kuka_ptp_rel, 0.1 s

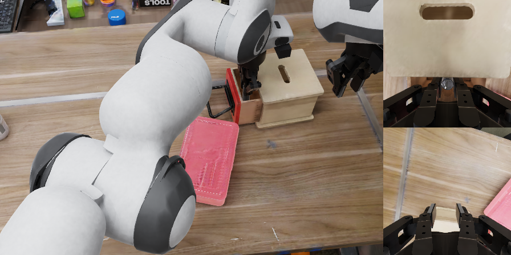R joints 21 -1 -33 -126 -1 125 108, 516 -363 253, -1 0 -100, -26 97 0, 32. L joints -32 67 -4 -43 2 114 6, 675 -212 90, 4 -7 -100, -100 -9 -3, 17. Camera 12 3 883, 57 -7 -82, -12 -99 0

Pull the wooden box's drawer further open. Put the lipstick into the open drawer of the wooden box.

R: GRIP(31.9)
L: PTP_REL {A1 0.10, A2 -0.10, A3 -0.11, A4 -0.17, A5 -0.05, A6 0.01, A7 0.12}
L: GRIP(0.0)
